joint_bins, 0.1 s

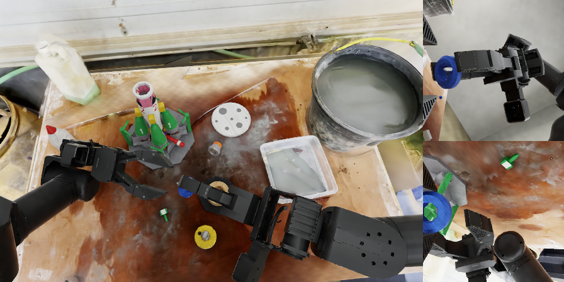R joints -63 -66 101 -148 49 25 30, 339 28 166, 50 71 -50, 5 56 83, 45. L joints -57 35 -100 -53 90 -69 -95, 361 84 150, -36 -93 7, -85 29 -44, 56. Camera 155 -5 761, 44 -3 -90, -7 -100 0

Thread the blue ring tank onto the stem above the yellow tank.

124 131 125 127 122 128 140 0 126 137 123 116 117 124 138 108
